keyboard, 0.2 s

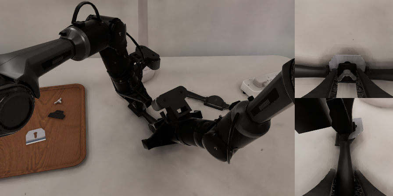R 25 457 443, -51 54 67, 80 1 60, 22. L -30 438 510, 23 95 21, 62 2 -78, 21. Camera 468, 0 64 77, 100 0 0

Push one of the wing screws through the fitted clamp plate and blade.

R> x5 L> a1 r2 x7
